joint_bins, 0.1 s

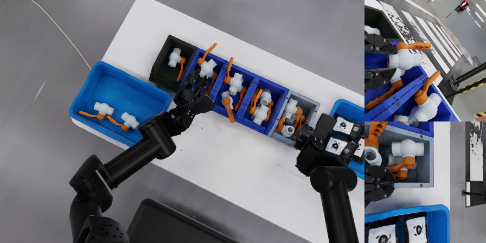R joints -50 -29 55 -72 -85 40 -42, 621 -171 70, 58 1 -82, 2 -100 0, 3. L joints -20 30 -34 -86 9 30 18, 624 258 81, 91 6 -40, -19 -81 -55, 29. Camera 210 125 1410, 17 8 -98, 45 -89 0

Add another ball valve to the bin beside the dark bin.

128 128 128 128 128 128 128 0 128 127 127 130 128 127 128 0
